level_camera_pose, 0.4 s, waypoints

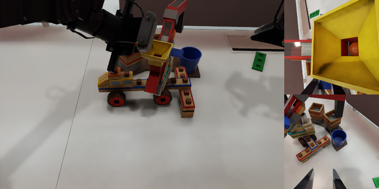R 269 302 466, -64 62 45, 58 2 81, 26. L 13 349 479, 71 64 31, -25 64 -73, 16. Camera 533, 2 74 68, 100 -2 0
R567575366436562545558502581026 L503587370571564531475564427016

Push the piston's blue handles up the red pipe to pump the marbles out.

R567575366437563544559502581027 L502592366572566523467561428000
